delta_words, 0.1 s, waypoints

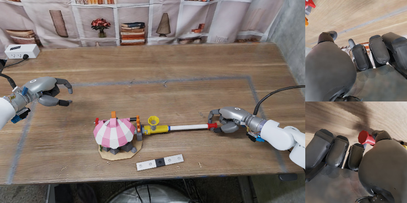R 244 849 462, -50 86 -6, 7 -3 -100, 17, tips -45 -151 231, -44 -177 231, -14 -138 140, 5 -143 133, 21 -150 124. L -311 698 502, 46 88 10, -18 -2 98, 32, tips -67 147 221, -65 188 221, -32 150 130, -10 154 129, 2 168 110. Camera 875, 0 82 57, 100 0 0

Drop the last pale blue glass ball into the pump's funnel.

R near 1 close 17t500500500i500500500r500500500 L left 17 down 1 away 4 ccw 3 tipright 1 open 2t500501500i500499500m500500500
